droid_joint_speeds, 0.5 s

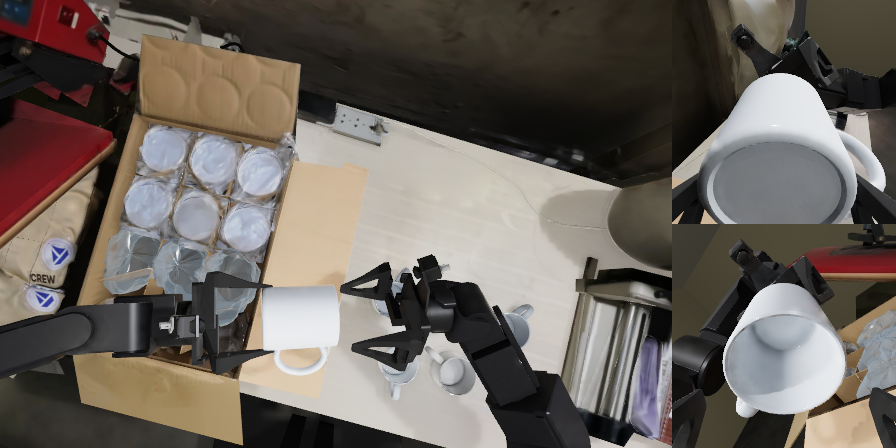R joints -41 30 41 -105 -123 22 55, 342 -11 478, -27 95 17, 69 32 -65, 98. L joints -53 -115 43 130 90 -15 9, 311 106 503, 27 -95 -17, -96 -28 1, 81. Camera 375 20 1127, 13 4 -99, 24 -97 0

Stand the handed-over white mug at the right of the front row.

[-0.02, -0.10, -0.01, -0.05, 0.08, -0.14, -0.05, 0.00, 0.00, 0.01, 0.00, 0.01, 0.00, 0.02, 0.00, 0.32]
